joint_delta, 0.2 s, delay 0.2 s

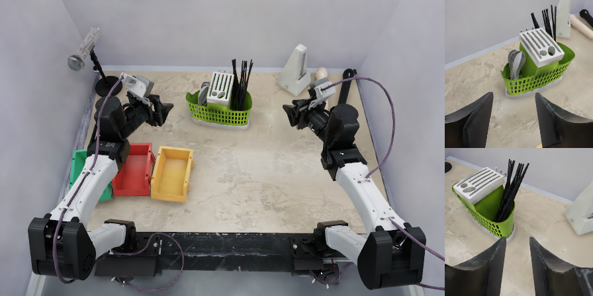R joints 5 62 42 15 -24 -2, 368 -193 279, 86 50 -10, 51 -86 -1, 30. L joints -6 66 46 12 26 3, 373 191 284, 83 -54 -12, -54 -84 0, 50. Camera -152 11 975, 47 0 -88, 1 -100 0

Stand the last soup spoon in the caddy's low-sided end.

R500500500500500500501 L502478470520478488501
